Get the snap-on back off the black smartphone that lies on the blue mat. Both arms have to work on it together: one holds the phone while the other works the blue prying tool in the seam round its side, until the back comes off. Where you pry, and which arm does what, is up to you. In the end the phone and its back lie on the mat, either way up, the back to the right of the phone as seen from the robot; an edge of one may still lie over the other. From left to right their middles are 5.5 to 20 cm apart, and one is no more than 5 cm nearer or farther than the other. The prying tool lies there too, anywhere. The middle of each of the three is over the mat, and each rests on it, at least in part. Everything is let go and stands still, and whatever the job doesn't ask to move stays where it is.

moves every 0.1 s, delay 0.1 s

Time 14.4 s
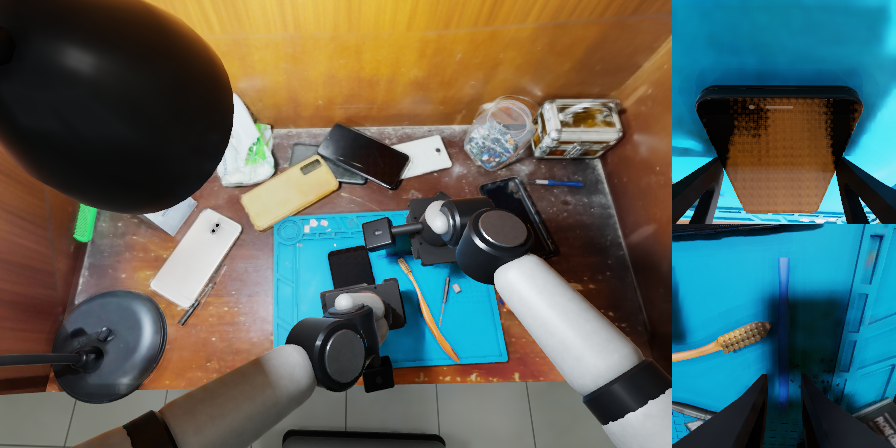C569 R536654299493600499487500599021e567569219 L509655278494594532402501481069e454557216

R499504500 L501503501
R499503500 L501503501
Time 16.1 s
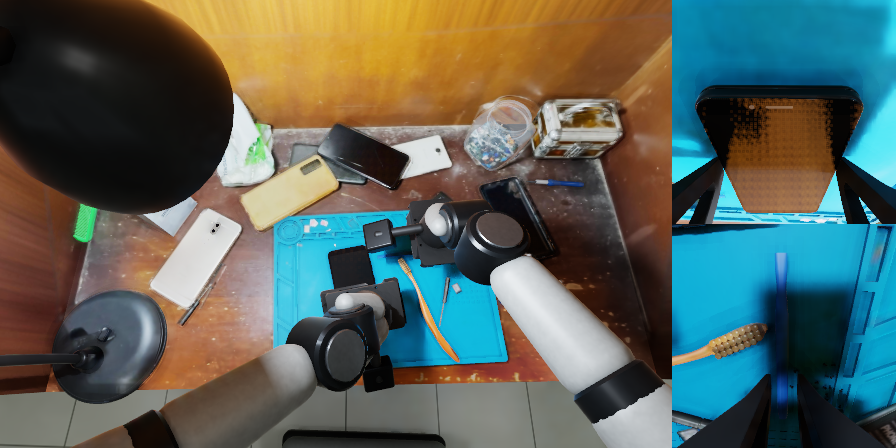C569 R536656299494600499487500599015e565570219 L509655278494594532402500481069e454557216

R498499500500500501494 L501503501
L501503501
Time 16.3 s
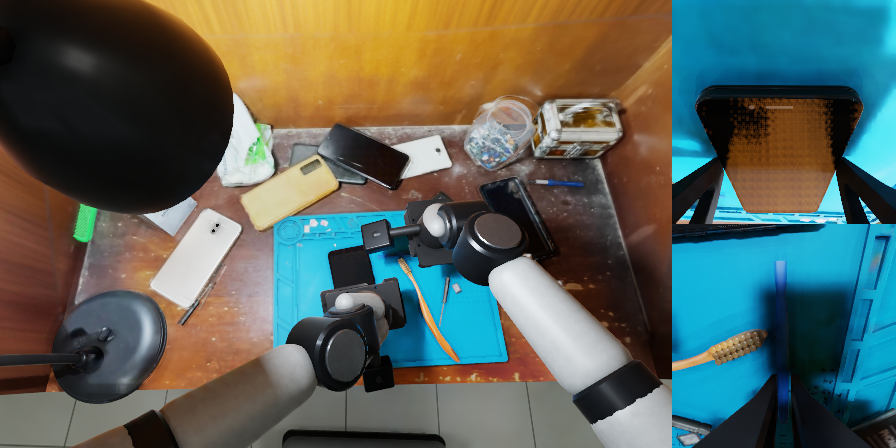C569 R535656299493600499487500599008e565570219 L509655278494594532402500481069e454557216

L501503501
L501503501
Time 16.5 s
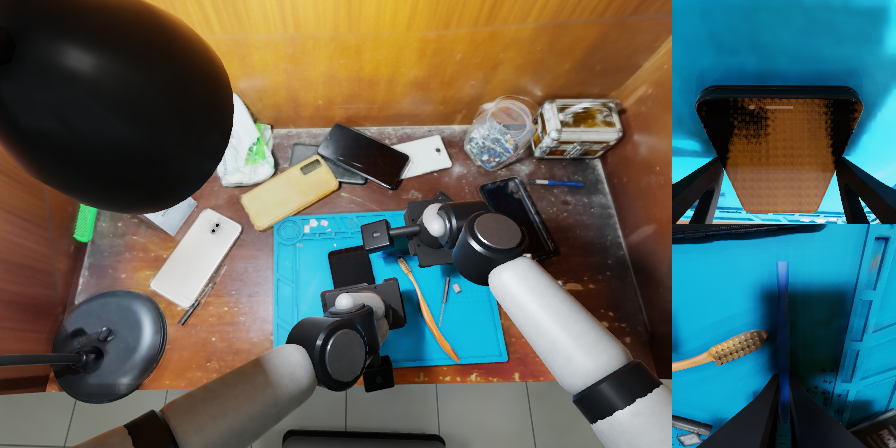C569 R535656299493600499487500599006e565570219 L509655278494594532402500481069e454557216

L501503501
L501503501
L501503501
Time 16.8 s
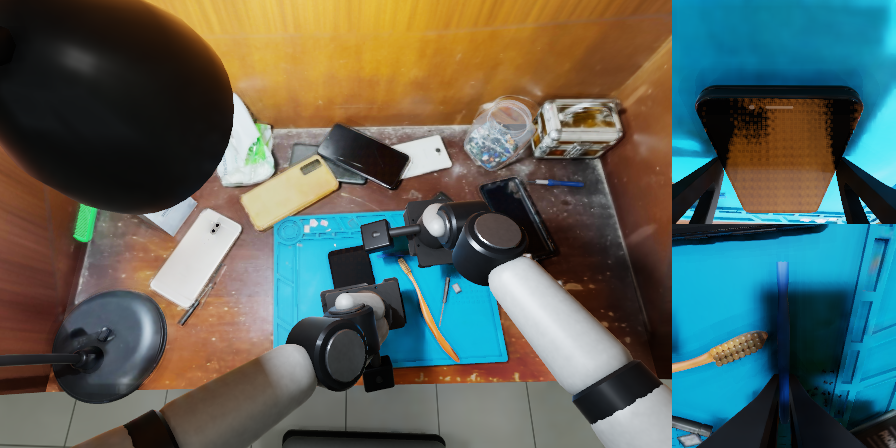C569 R535656299493600499487500599006e565570219 L509655278494594532402500481069e454557216

R500500500500500500495 L501503501
R500500500500500500495 L501503501
R500500500500500500495 L501503501
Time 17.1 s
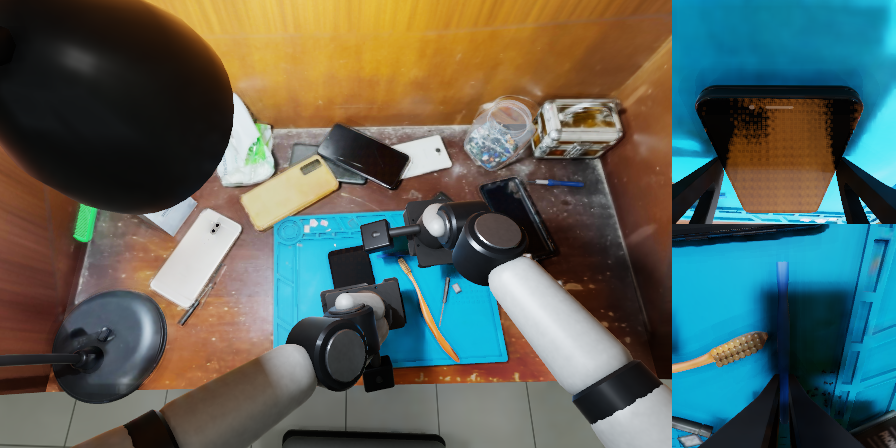C569 R535656299493600499487500599006e565570219 L509655278494594532402500481069e454557216

R500500500500500500495 L501503501
R500500500500500500495 L501503501
R500494501500498497506 L501503501
R499488502501495495500 L501503501
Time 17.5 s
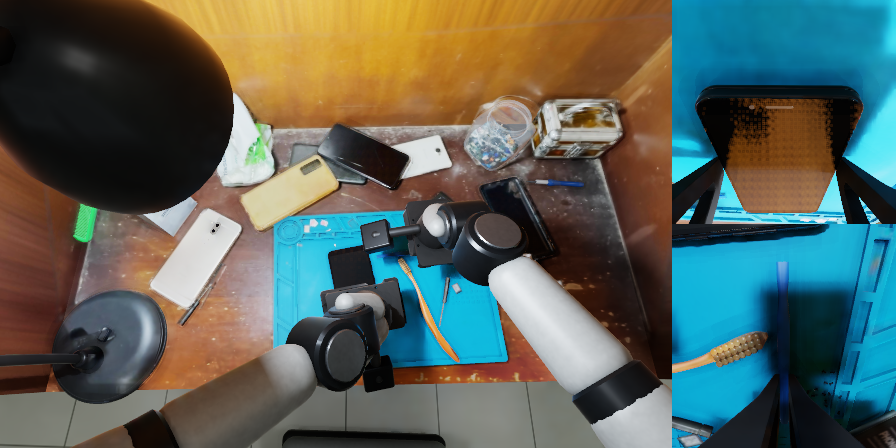C569 R535656299493600499487500599006e565570219 L509655278494594532402500481069e454557216

R498489504501495495500 L501503501
R496491507501496496500 L501503501
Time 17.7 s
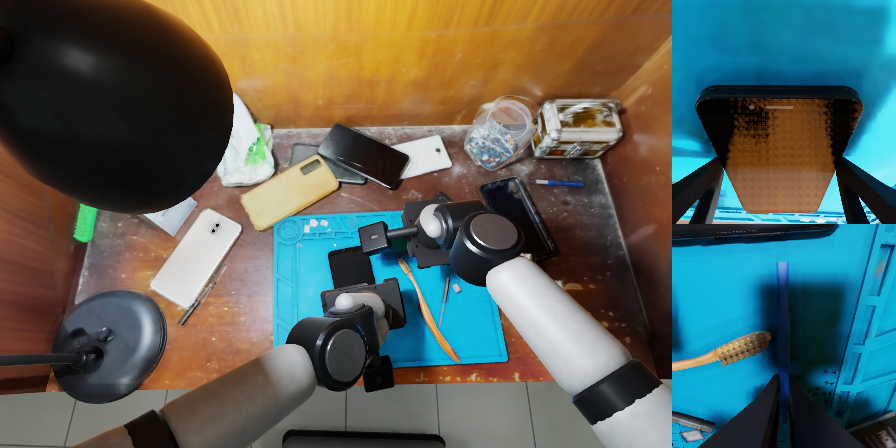C569 R535655299496600499484500599006e565569219 L509655278494594532402500481069e454557216

R497495505500497496500 L501503501
R494497503500497497500 L501503501
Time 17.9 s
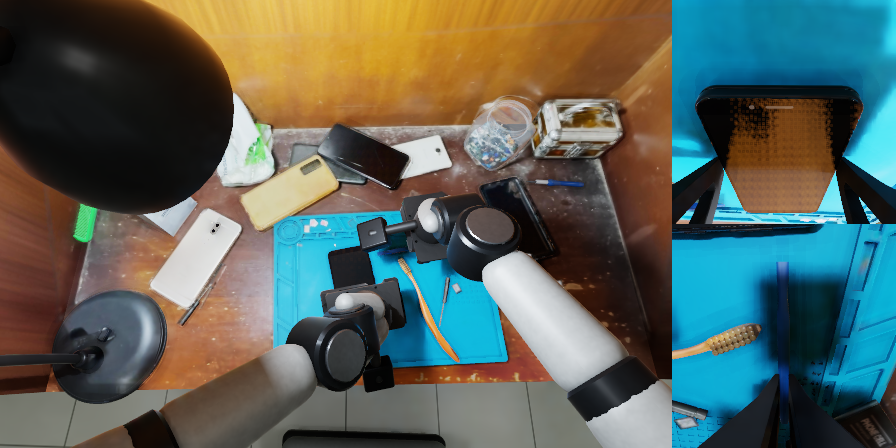C569 R535654301499600500482500598006e563568220 L509655278494594532402500481069e454557216

R496496503 L501503501
R498499502 L501503501
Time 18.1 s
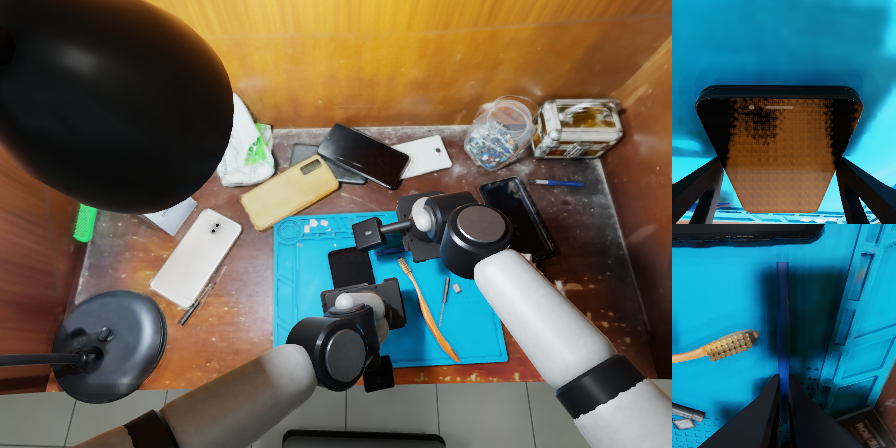C569 R533654301500600500481500598006e560568220 L509655278494594532402500481069e454557216

R500502502 L501503501
R499504501 L501503501
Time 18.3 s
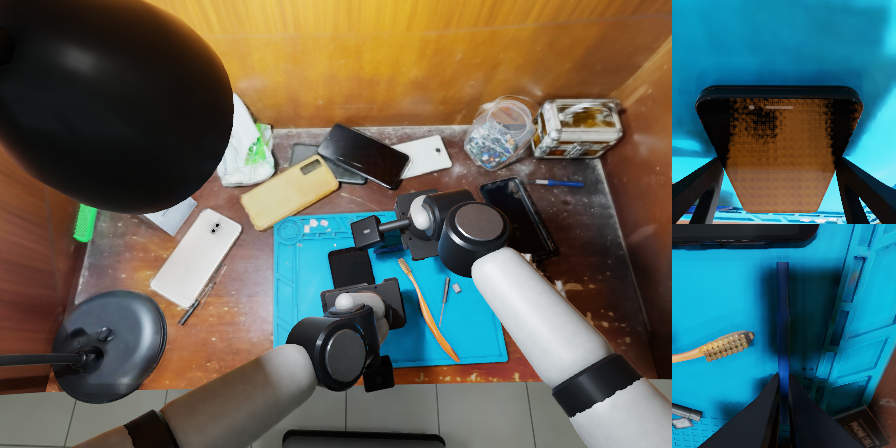C569 R533653302500600501481499598006e559568221 L509655278494594532402500481069e454557216

R497502500 L501503501
R498503498 L501503501
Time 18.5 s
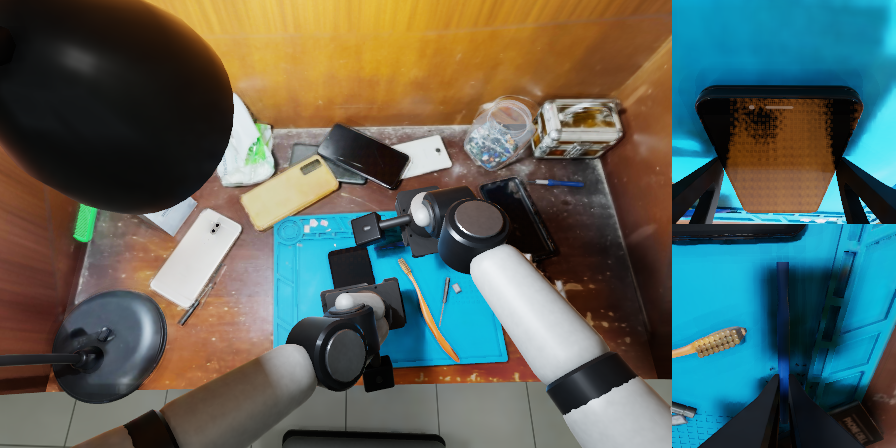C569 R533653303500600501481499598006e558567221 L509655278494594532402500481069e454557216

R501502499 L501503501
R502501499 L501503501
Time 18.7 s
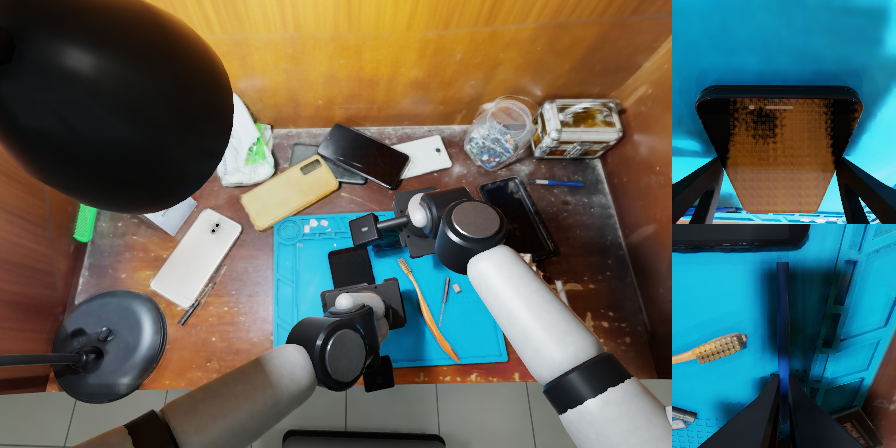C569 R533653303500600501481499598006e557567221 L509655278494594532402500481069e454557216

R501501498 L501503501
L501503501
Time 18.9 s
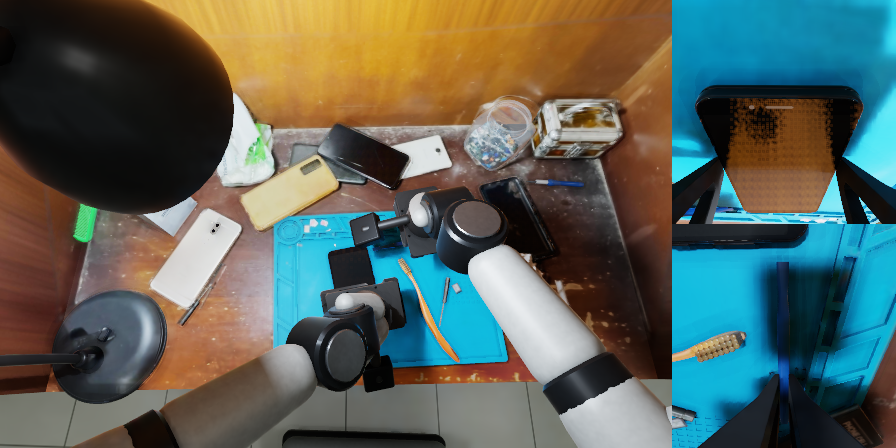C569 R533653303500600501480499598006e557568221 L509655278494594532402500481069e454557216

L501503501
L501503501
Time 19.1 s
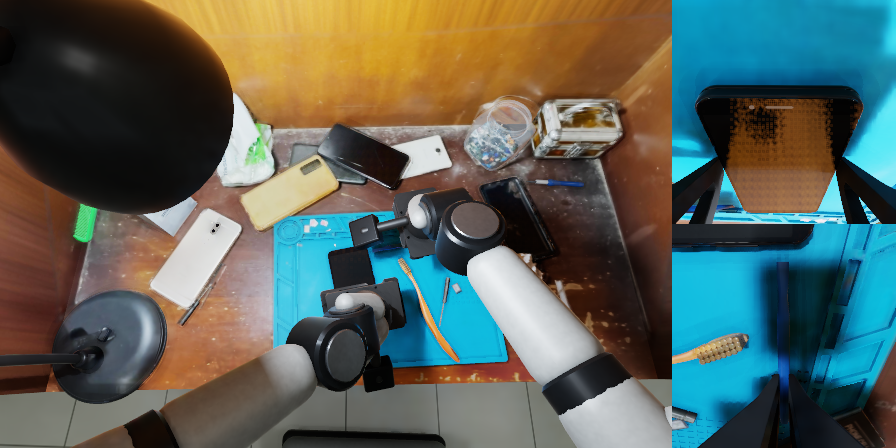C569 R533654302501600501480499598006e558568221 L509655278494594532402500481069e454557216

L501503501
L501503501
L501503501
L501503501
L501503501
L501503501
L501503501
L501503501
R500501497 L501503501
R500502493 L501503501
R501501497 L501503501
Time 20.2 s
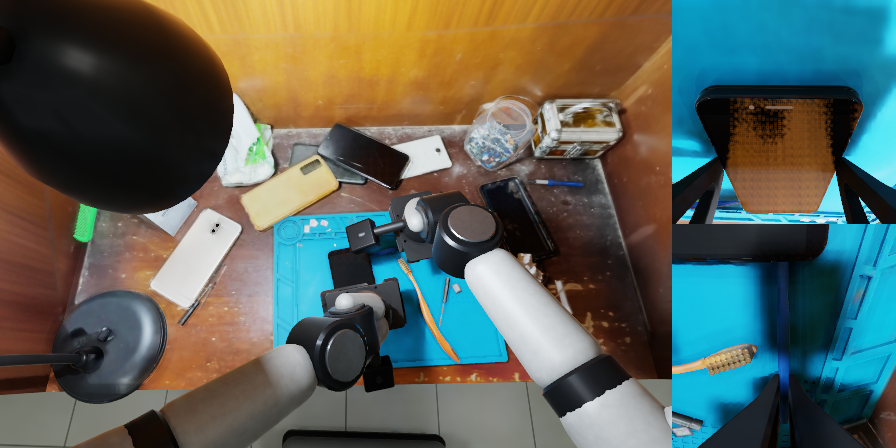C569 R531655300500600499479501598006e558568221 L509655278494594532402500481069e454557216

R498498501 L501503501
R499498502 L501503501
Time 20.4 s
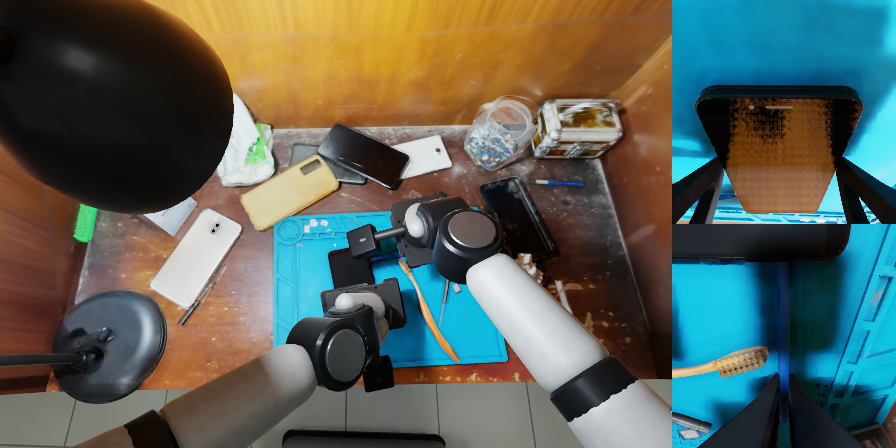C569 R532655299501600499479501598006e560568220 L509655278494594532402500481069e454557216

R499499502 L501503501
R497500502 L501503501
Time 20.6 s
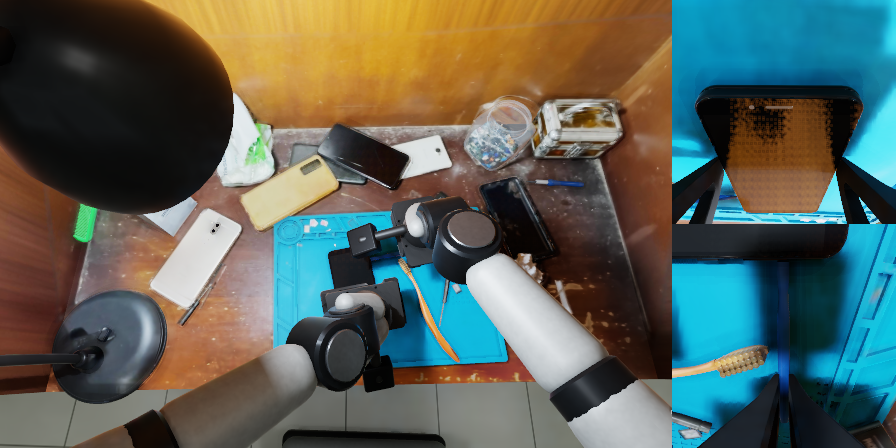C569 R532655299501600499480501598006e560568220 L509655278494594532402500481069e454557216

R496501501 L501503501
R495501501 L501503501
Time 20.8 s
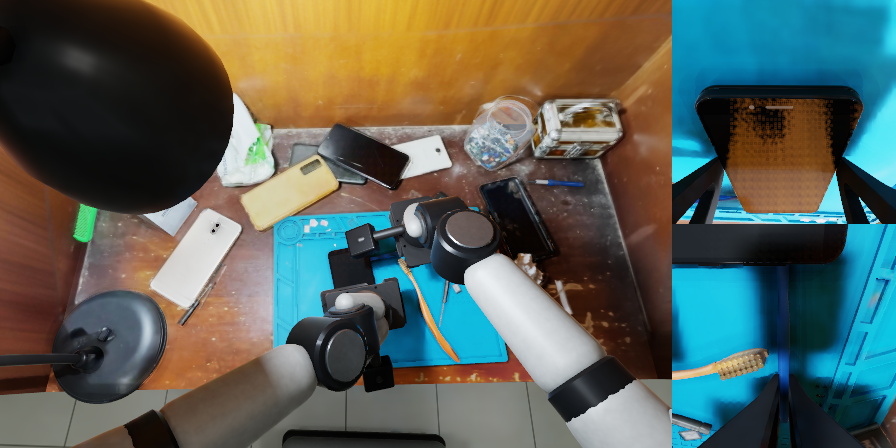C569 R531655299501600499479501598006e560568220 L509655278494594532402500481069e454557216

R494501501 L501503501
R493501501 L501503501
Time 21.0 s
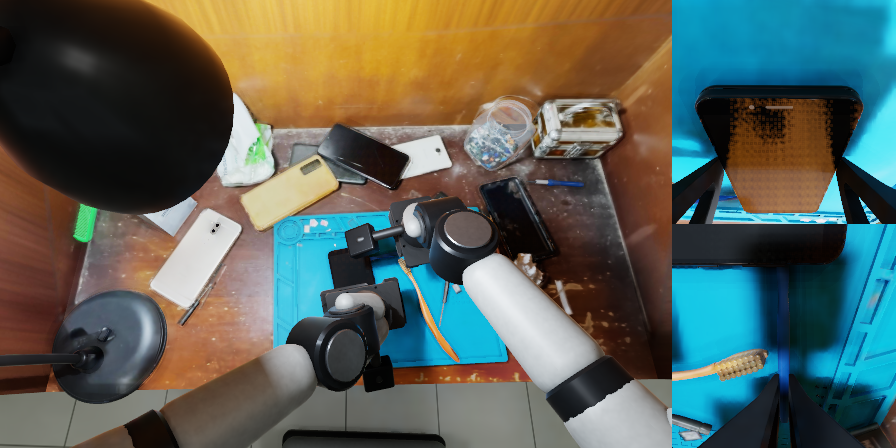C569 R531655299501600499480501598006e559568220 L509655278494594532402500481069e454557216

R494501501 L501503501
R494501501 L501503501
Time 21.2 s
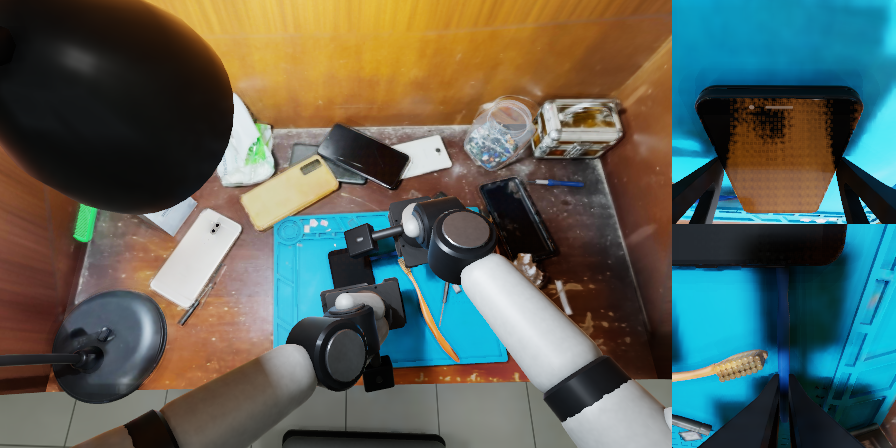C569 R531655299502600499480501598006e559568220 L509655278494594532402500481069e454557216

R495501501 L501503501
R495501501 L501503501
